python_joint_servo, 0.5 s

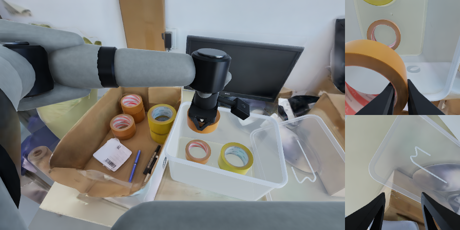R joints -91 109 -92 -115 -11 -30 -68, 266 -392 287, 0 0 -100, 89 46 0, 44. L joints -70 28 -74 -124 -10 69 -79, 392 -24 242, -2 0 -100, -96 28 2, 15. Torso joints 640. Base. Camera 64 58 620, 70 0 -72, 0 -100 0
right.servo_j([-1.582, 1.906, -1.604, -2.007, -0.197, -0.527, -1.193])
right.gripper.move(0.044)
left.servo_j([-1.222, 0.494, -1.295, -2.164, -0.182, 1.209, -1.372])
left.gripper.move(0.015)
torso.move(0.640)
base.move(0.000, 0.000, 0.000)

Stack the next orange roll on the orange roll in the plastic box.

right.gripper.move(0.045)
left.servo_j([-1.192, 0.440, -1.342, -2.113, -0.148, 1.231, -1.285])
left.gripper.move(0.000)
